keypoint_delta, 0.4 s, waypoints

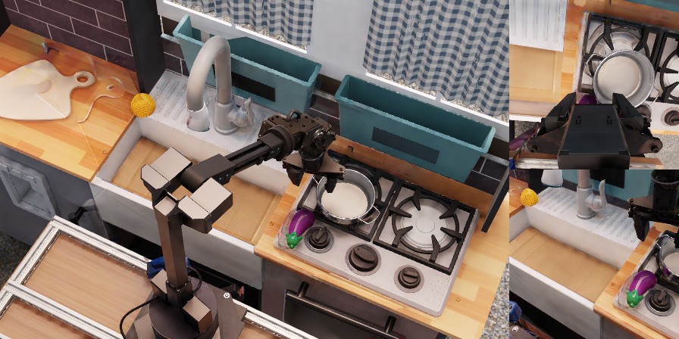R 96 1105 684, 12 99 7, 95 -9 -29, 44. Camera 1205, 0 84 54, 100 0 0

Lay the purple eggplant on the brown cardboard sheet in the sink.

R458542508539503456506481422
